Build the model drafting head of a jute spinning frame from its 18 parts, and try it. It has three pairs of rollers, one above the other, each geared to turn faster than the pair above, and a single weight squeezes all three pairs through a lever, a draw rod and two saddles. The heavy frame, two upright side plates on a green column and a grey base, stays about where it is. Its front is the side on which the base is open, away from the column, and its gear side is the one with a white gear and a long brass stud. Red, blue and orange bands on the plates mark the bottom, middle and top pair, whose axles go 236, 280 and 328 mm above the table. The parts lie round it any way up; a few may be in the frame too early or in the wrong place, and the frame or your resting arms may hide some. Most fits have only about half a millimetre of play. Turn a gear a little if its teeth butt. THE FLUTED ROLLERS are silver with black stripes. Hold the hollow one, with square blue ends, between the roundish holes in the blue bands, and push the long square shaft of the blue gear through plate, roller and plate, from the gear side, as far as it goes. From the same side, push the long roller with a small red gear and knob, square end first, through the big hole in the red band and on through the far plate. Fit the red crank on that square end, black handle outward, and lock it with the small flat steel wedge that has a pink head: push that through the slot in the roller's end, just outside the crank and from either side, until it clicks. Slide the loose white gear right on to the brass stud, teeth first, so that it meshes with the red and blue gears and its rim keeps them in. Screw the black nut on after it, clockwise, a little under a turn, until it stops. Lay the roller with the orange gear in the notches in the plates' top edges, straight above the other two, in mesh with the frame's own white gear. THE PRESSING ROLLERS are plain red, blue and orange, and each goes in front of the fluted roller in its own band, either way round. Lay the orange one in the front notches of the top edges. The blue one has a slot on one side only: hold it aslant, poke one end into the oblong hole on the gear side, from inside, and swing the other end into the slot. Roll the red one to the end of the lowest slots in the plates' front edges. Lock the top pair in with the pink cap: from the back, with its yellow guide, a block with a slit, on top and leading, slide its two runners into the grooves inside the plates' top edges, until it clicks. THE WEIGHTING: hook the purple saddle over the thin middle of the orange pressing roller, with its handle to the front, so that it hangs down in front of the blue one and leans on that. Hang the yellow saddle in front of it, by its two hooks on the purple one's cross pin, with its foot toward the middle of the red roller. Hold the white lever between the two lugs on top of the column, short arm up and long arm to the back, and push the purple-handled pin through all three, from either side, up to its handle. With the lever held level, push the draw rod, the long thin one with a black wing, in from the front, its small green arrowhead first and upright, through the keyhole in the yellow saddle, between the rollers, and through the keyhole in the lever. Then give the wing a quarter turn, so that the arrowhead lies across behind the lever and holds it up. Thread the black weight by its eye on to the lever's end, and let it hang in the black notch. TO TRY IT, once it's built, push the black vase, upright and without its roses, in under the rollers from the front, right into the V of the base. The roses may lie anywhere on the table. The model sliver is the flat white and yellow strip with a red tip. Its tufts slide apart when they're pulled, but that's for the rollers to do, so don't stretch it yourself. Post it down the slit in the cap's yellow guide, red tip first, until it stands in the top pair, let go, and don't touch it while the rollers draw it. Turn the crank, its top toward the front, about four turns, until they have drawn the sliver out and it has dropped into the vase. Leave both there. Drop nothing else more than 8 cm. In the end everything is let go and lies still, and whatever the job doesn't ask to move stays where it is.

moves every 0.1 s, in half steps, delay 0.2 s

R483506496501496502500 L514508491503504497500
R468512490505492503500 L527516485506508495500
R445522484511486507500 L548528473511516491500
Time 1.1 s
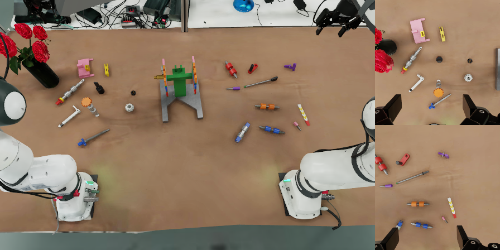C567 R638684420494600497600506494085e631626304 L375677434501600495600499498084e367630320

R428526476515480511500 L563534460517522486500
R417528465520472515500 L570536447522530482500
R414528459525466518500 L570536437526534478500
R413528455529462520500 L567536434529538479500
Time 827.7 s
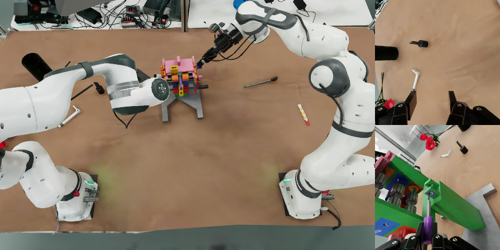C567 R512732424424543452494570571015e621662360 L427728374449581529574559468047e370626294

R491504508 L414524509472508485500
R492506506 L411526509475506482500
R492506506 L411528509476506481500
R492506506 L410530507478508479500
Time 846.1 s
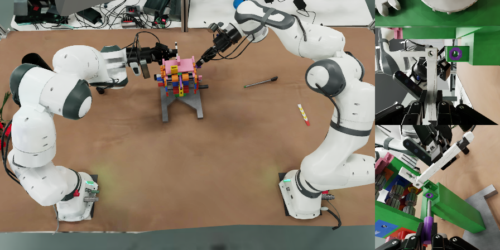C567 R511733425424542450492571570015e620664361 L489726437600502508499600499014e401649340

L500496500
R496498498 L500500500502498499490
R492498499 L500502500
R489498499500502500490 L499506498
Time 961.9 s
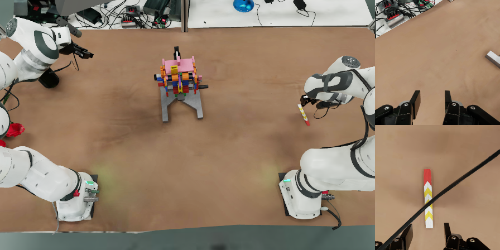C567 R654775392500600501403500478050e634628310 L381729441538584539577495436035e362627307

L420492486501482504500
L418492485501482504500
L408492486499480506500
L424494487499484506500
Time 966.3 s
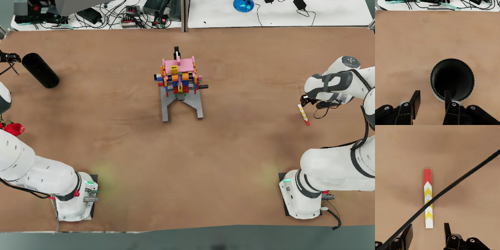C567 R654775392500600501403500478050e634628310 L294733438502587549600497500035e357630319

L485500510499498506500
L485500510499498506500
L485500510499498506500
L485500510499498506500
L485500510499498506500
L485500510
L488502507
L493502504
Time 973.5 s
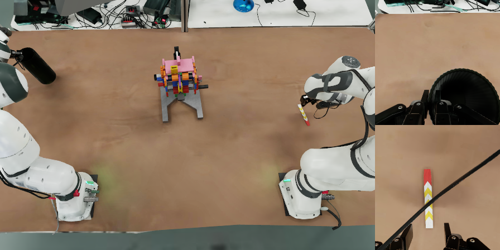C567 R654775392500600501403500478050e634628310 L292740449499587550600500501009e361636333

L505502496
L503502497
hold
hold
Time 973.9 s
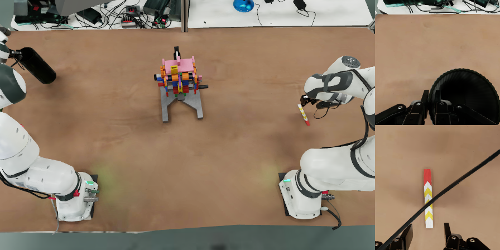C567 R654775392500600501403500478050e634628310 L293739448500587550600499501009e360635331

hold
L522498495
L542498491
L569498486500498500490
L586496481
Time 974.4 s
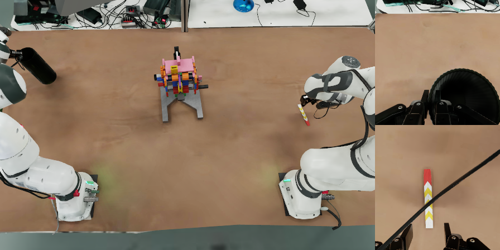C567 R654775392500600501403500478050e634628310 L295740448500587549600499501009e361634330

L571494482
L573492478504496502490
L572490474504494502490
L570490475505494503490
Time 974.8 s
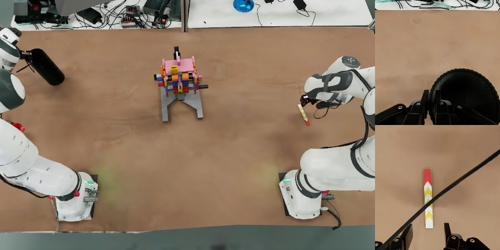C567 R654775392500600501403500478050e634628310 L307740446500588548600499501009e362632325

L580488475506494501490
L586488472506492501490
L581486472506492501490
L582484471508492501490
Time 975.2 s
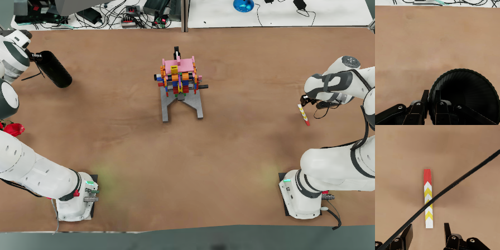C567 R654775392500600501403500478050e634628310 L319741442498589546600500505009e361629317

L582482471510492499490
L582480473510492499490
L582480471510490499490
L579478470510488499490
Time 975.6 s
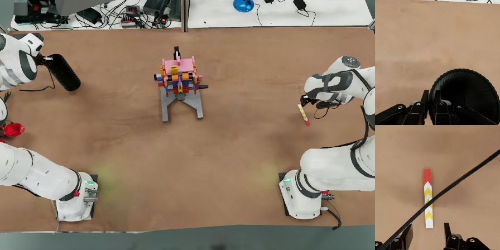C567 R654775392500600501403500478050e634628310 L332741436495589546599501510009e358628309

L569480471510488499490
L570480468509488498490
L573482465507486499490
L568484467506486501490
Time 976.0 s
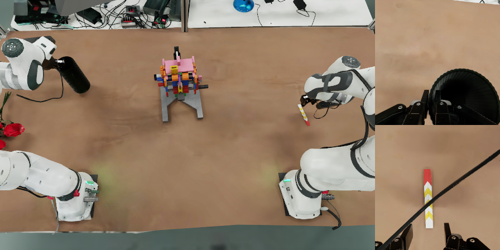C567 R654775392500600501403500478050e634628310 L345740431492588547599500516009e358627301

L570486460504486502490
L569488455503484500490
L564488458503484500490
L564488455501482502490
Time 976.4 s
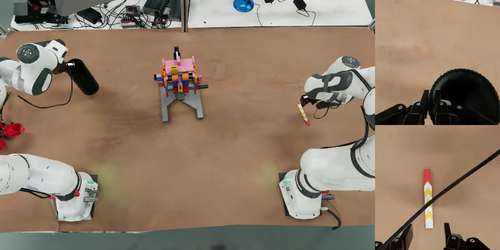C567 R654775392500600501403500478050e634628310 L358740426489587547597500524009e360626295

L564488452501482502490
L561488454503482503490
L563488453503482503490
L561490452503482503490
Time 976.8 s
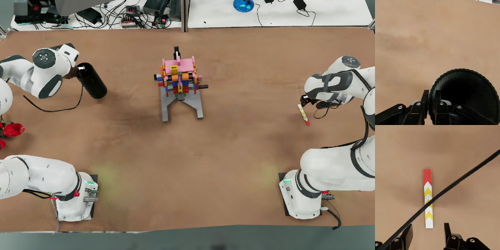C567 R654775392500600501403500478050e634628310 L370740419485588546595499532009e362626289

L558490454503484503490
L560490453503482503490
L563490450503482503490
L564490452501482502490
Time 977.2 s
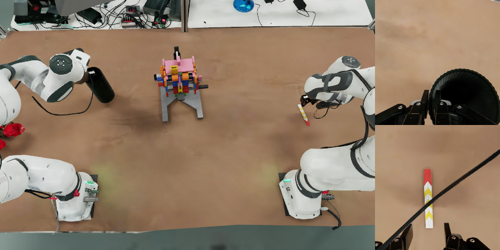C567 R654775392500600501403500478050e634628310 L380740411480587545591500541009e365627283

L571490448502484499490
L577490446500484497490
L576492445500484497490
L579492442499484498490
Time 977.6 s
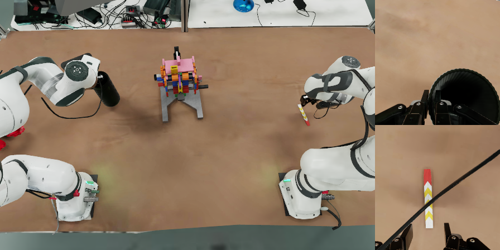C567 R654775392500600501403500478050e634628310 L389739404475586544587501549009e366627279

L579494439499486498490
L578494443497486497490
L578494443497488497490
L580492443497488497490
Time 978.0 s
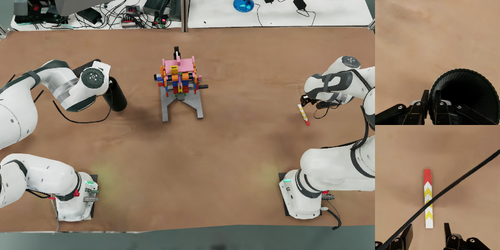C567 R654775392500600501403500478050e634628310 L400739395472586542583501555009e367628275

L580492446497490497490
L585492445497492497490
L586492441497494497490
L583494444497496497490
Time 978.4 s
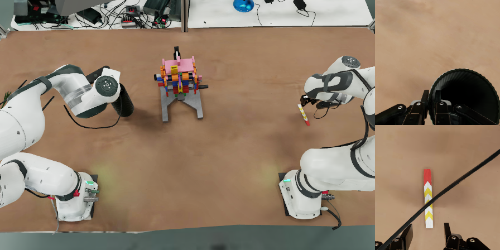C567 R654775392500600501403500478050e634628310 L410740387470586541580500559009e368629273

L586496441
L587496438
L585498440495502497490
L589500439493506498490
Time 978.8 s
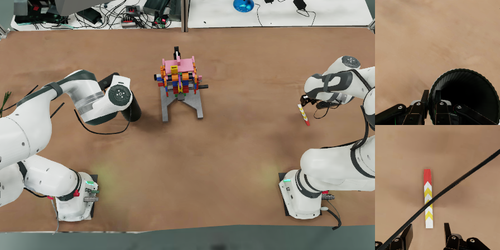C567 R654775392500600501403500478050e634628310 L420739378469586542579499561009e368629271

L592504439493510498490
L591506440493512498490
L596510441492518499490
L601514440489522499490
